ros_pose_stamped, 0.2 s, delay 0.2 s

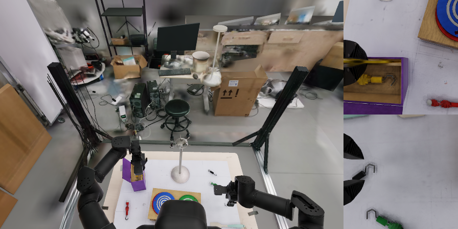R 339 -327 66, 0 1 -100, 100 -2 0, 33. L 497 244 165, 0 -1 -100, -19 98 -1, 4. Camera -75 20 1256, 71 2 -71, 2 -100 -1
right_pose: {position: {x: 0.3389, y: -0.3268, z: 0.0656}, orientation: {x: -0.714, y: -0.700, z: -0.002, w: 0.003}}
right_gripper: {position: 0.0334}
left_pose: {position: {x: 0.4971, y: 0.2438, z: 0.1655}, orientation: {x: -0.098, y: 0.995, z: -0.005, w: 0.000}}
left_gripper: {position: 0.0041}

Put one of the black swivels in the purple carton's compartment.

right_pose: {position: {x: 0.3473, y: -0.3403, z: 0.0650}, orientation: {x: -0.564, y: -0.826, z: 0.000, w: 0.001}}
right_gripper: {position: 0.0344}
left_pose: {position: {x: 0.4971, y: 0.2439, z: 0.1652}, orientation: {x: -0.097, y: 0.995, z: -0.004, w: 0.000}}
left_gripper: {position: 0.0000}
